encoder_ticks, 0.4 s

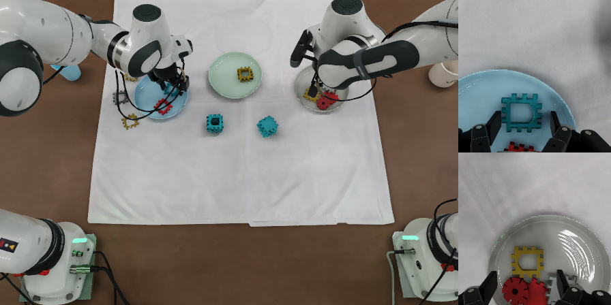R joints 13 25 15 -121 -12 145 -26, 499 -249 59, -1 0 -100, 90 -44 0, 75. L joints -18 35 -12 -114 10 146 -15, 519 232 18, -3 -1 -100, -36 -93 2, 65. Camera -86 26 1031, 34 1 -94, -1 -100 -2
2196,2334,2224,666,1910,3694,1757,75,1840,2441,1912,747,2158,3713,1878,65

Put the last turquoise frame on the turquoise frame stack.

2196,2334,2224,666,1910,3694,1757,75,1824,2446,1929,750,2182,3724,1865,65
